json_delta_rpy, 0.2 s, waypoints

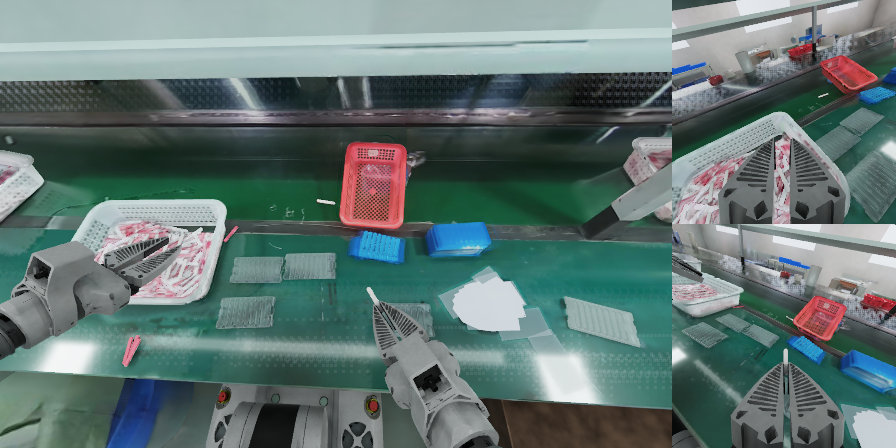R 460 -223 98, 75 31 -58, 50 -85 19, 6. L 565 217 131, 79 -26 -56, -43 -88 -20, 26. Camera 332 -165 611, 53 6 -85, 5 -100 -4

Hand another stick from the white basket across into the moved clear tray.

{"right": {"position": {"x": -4.9, "y": -40.9, "z": -10.5}, "rotation": {"roll": 3.5, "pitch": 4.4, "yaw": -11.4}, "grip": 0.00}, "left": {"position": {"x": 20.3, "y": 21.3, "z": -11.9}, "rotation": {"roll": -4.2, "pitch": 3.4, "yaw": 11.4}}}
